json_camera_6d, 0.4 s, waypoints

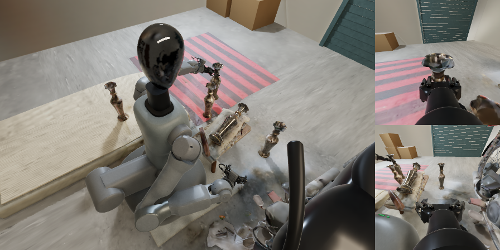R 303 269 1162, 49 -12 86, 77 53 -37, 97. L 274 -469 1790, 79 6 61, 38 72 -58, 52. Camera 1479, 0 -63 -78
{"right": {"position": [0.303, 0.269, 1.162], "rotation": [0.411, -0.840, -0.354, 0.766, 0.529, -0.366], "gripper": 0.097}, "left": {"position": [0.274, -0.469, 1.790], "rotation": [0.474, -0.690, -0.548, 0.383, 0.721, -0.577], "gripper": 0.052}}

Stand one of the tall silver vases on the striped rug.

{"right": {"position": [0.303, 0.269, 1.162], "rotation": [0.411, -0.840, -0.354, 0.766, 0.529, -0.366], "gripper": 0.097}, "left": {"position": [0.235, -0.468, 1.842], "rotation": [0.396, -0.786, -0.474, 0.625, 0.609, -0.489], "gripper": 0.010}}
